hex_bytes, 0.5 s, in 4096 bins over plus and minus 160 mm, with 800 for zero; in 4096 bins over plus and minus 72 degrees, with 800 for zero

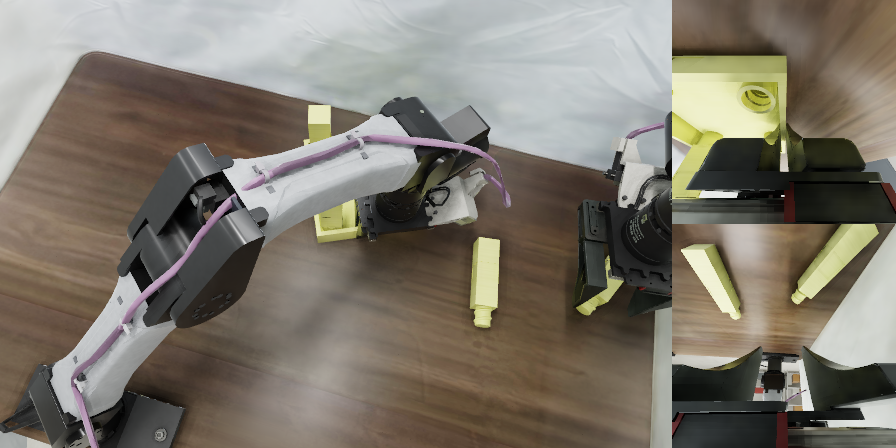R 317 559 128, -3 100 -8, 99 2 -16, 62. L 43 665 254, -2 100 0, 15 1 -99, 6. Camera 683, 0 93 37, 100 0 0

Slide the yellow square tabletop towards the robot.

82C79482080080080049973C9367F17FC7FB6CDFFF
